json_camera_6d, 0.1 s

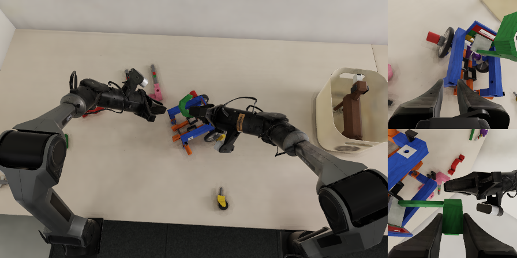R 7 -47 772, -83 -21 52, -51 -8 -85, 24. L -102 -65 847, 73 11 68, 52 55 -65, 17. Camera 878, 0 -37 -93
{"right": {"position": [0.007, -0.047, 0.772], "rotation": [-0.220, 0.975, 0.035, -0.514, -0.085, -0.854], "gripper": 0.024}, "left": {"position": [-0.102, -0.065, 0.847], "rotation": [0.442, -0.828, -0.344, 0.523, 0.550, -0.652], "gripper": 0.017}}

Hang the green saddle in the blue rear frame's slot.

{"right": {"position": [0.000, -0.041, 0.777], "rotation": [-0.178, 0.979, 0.103, -0.591, -0.023, -0.807], "gripper": 0.000}, "left": {"position": [-0.102, -0.065, 0.847], "rotation": [0.443, -0.828, -0.343, 0.522, 0.549, -0.652], "gripper": 0.017}}
